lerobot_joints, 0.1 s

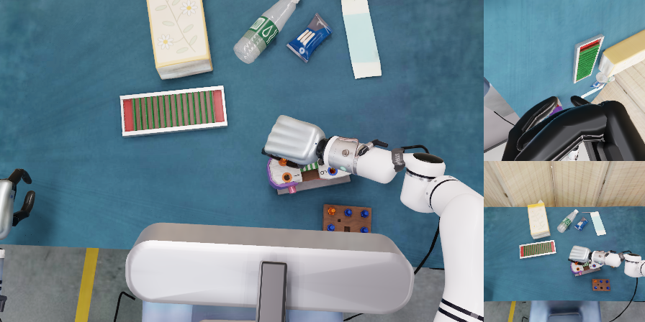R joints 77 -73 -14 -73 -107 47 28, 401 -81 125, -44 15 -89, 39 92 -4, 13, tips -20 105 107, -41 118 136, -43 79 92, -54 79 74, -68 84 61. L joints -11 -69 8 -91 79 95 7, 320 420 187, 42 -61 -67, 88 9 47, 15, tips 28 98 113, 53 114 133, 49 78 87, 63 78 74, 72 83 55. Camera 209 1 1117, 19 1 -98, 3 -100 0
{"right_j1.pos": 77.0, "right_j2.pos": -73.0, "right_j3.pos": -14.1, "right_j4.pos": -72.9, "right_j5.pos": -106.7, "right_j6.pos": 47.0, "right_j7.pos": 27.7, "right_grip.pos": 13, "right_thumb_x.pos": -19.9, "right_thumb_y.pos": 104.6, "right_thumb_z.pos": 107.2, "right_index_x.pos": -41.3, "right_index_y.pos": 117.8, "right_index_z.pos": 135.9, "right_middle_x.pos": -42.7, "right_middle_y.pos": 79.3, "right_middle_z.pos": 92.4, "right_ring_x.pos": -54.3, "right_ring_y.pos": 78.9, "right_ring_z.pos": 74.1, "right_little_x.pos": -68.4, "right_little_y.pos": 84.2, "right_little_z.pos": 61.4, "left_j1.pos": -11.2, "left_j2.pos": -69.2, "left_j3.pos": 8.5, "left_j4.pos": -90.5, "left_j5.pos": 78.8, "left_j6.pos": 95.0, "left_j7.pos": 7.4, "left_grip.pos": 15, "left_thumb_x.pos": 28.0, "left_thumb_y.pos": 98.2, "left_thumb_z.pos": 113.2, "left_index_x.pos": 52.7, "left_index_y.pos": 113.6, "left_index_z.pos": 132.7, "left_middle_x.pos": 49.4, "left_middle_y.pos": 78.0, "left_middle_z.pos": 86.6, "left_ring_x.pos": 63.3, "left_ring_y.pos": 78.2, "left_ring_z.pos": 73.9, "left_little_x.pos": 72.2, "left_little_y.pos": 83.5, "left_little_z.pos": 54.6}

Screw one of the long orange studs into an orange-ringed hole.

{"right_j1.pos": 86.3, "right_j2.pos": -71.2, "right_j3.pos": -17.1, "right_j4.pos": -75.7, "right_j5.pos": -107.3, "right_j6.pos": 37.9, "right_j7.pos": 32.9, "right_grip.pos": 0, "right_thumb_x.pos": -20.1, "right_thumb_y.pos": 104.5, "right_thumb_z.pos": 107.5, "right_index_x.pos": -41.3, "right_index_y.pos": 117.8, "right_index_z.pos": 135.9, "right_middle_x.pos": -42.7, "right_middle_y.pos": 79.3, "right_middle_z.pos": 92.4, "right_ring_x.pos": -54.2, "right_ring_y.pos": 78.9, "right_ring_z.pos": 74.1, "right_little_x.pos": -68.4, "right_little_y.pos": 84.2, "right_little_z.pos": 61.4, "left_j1.pos": -11.2, "left_j2.pos": -69.2, "left_j3.pos": 8.5, "left_j4.pos": -90.5, "left_j5.pos": 78.8, "left_j6.pos": 95.0, "left_j7.pos": 7.4, "left_grip.pos": 18, "left_thumb_x.pos": 27.7, "left_thumb_y.pos": 98.5, "left_thumb_z.pos": 112.6, "left_index_x.pos": 52.7, "left_index_y.pos": 113.5, "left_index_z.pos": 132.6, "left_middle_x.pos": 49.4, "left_middle_y.pos": 78.0, "left_middle_z.pos": 86.6, "left_ring_x.pos": 63.2, "left_ring_y.pos": 78.2, "left_ring_z.pos": 73.8, "left_little_x.pos": 72.2, "left_little_y.pos": 83.5, "left_little_z.pos": 54.6}
